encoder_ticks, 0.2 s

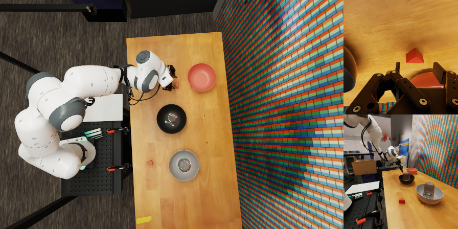R joints 65 33 -25 -117 -21 159 76, 520 401 65, 40 -9 -91, 20 98 -1, 64. Camera 502 87 1246, 0 11 -99, 100 1 1
2791,2421,1762,721,1807,3861,2914,64

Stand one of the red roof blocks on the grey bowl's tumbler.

2753,2484,1788,767,1826,3886,2899,65
